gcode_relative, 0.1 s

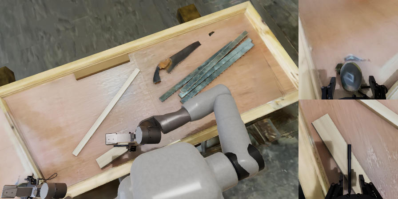R 240 70 86, 13 35 -93, 94 -34 0, 31. L 235 597 41, 33 71 -62, 91 -42 0, 70. Camera 72 30 1124, 31 -13 -94, -38 -93 0

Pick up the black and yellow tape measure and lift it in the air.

T1 G91 G1 X0.0 Y0.0 Z0.0 A0.0 B0.0 C0.0 S32.0
T2 G91 G1 X0.5 Y-0.3 Z0.5 A0.0 B0.0 C0.0 S67.0
